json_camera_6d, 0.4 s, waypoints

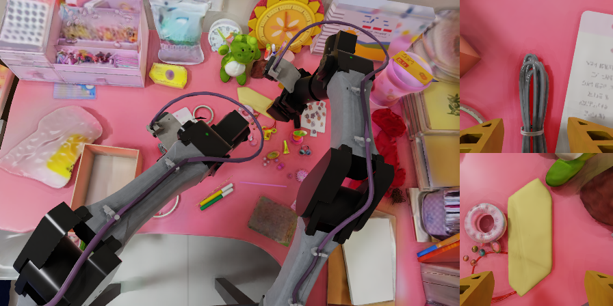R 115 -138 793, -55 0 84, 45 -84 30, 65. L -120 6 724, -43 -4 90, 70 -64 31, 42. Camera 755, 14 -27 -95
{"right": {"position": [0.115, -0.138, 0.793], "rotation": [-0.706, -0.539, -0.459, 0.449, -0.842, 0.298], "gripper": 0.065}, "left": {"position": [-0.120, 0.006, 0.724], "rotation": [-0.567, -0.765, -0.304, 0.702, -0.642, 0.307], "gripper": 0.042}}

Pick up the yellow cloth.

{"right": {"position": [0.100, -0.113, 0.839], "rotation": [-0.688, -0.561, -0.460, 0.449, -0.827, 0.337], "gripper": 0.064}, "left": {"position": [-0.128, 0.023, 0.766], "rotation": [-0.570, -0.762, -0.307, 0.697, -0.647, 0.309], "gripper": 0.042}}
